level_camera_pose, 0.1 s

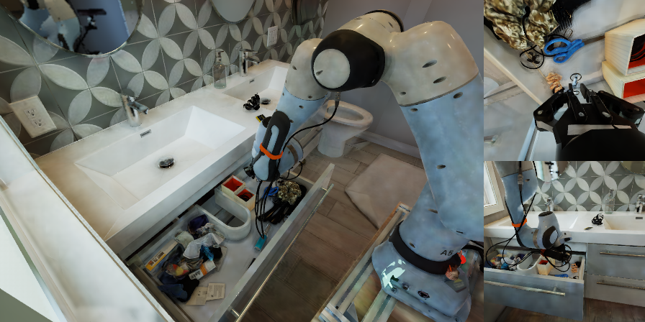R 63 715 757, -10 95 28, -88 4 -46, 22. Camera 524, 0 64 77, 100 0 0
R516679439490595528412504454022

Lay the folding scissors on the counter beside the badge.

R516678439489595529411504454000
